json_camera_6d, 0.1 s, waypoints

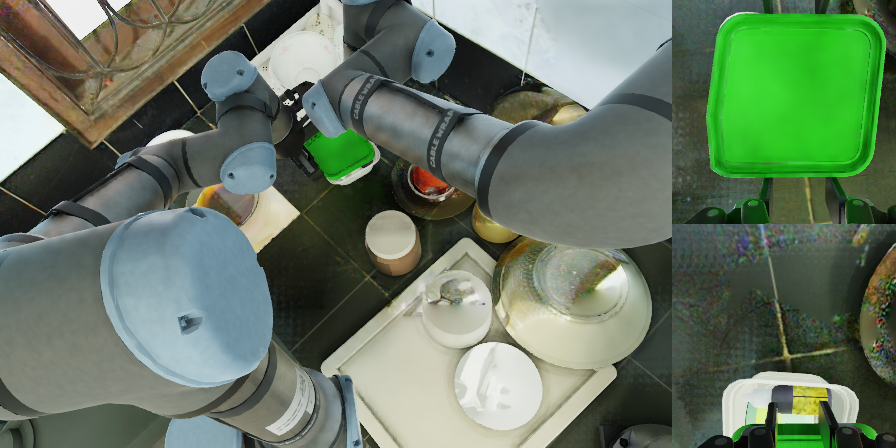R 58 -189 973, 4 51 86, 53 72 -45, 32. L -47 -110 963, 34 32 88, 55 70 -46, 40. Camera 887, -21 -41 -89
{"right": {"position": [0.058, -0.189, 0.973], "rotation": [0.845, -0.474, 0.247, 0.533, 0.716, -0.451], "gripper": 0.032}, "left": {"position": [-0.047, -0.110, 0.963], "rotation": [0.764, -0.642, -0.063, 0.547, 0.697, -0.464], "gripper": 0.040}}

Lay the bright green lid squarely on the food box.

{"right": {"position": [0.058, -0.199, 0.977], "rotation": [0.860, -0.450, 0.242, 0.510, 0.731, -0.454], "gripper": 0.032}, "left": {"position": [-0.043, -0.128, 0.969], "rotation": [0.779, -0.622, -0.085, 0.521, 0.716, -0.464], "gripper": 0.040}}
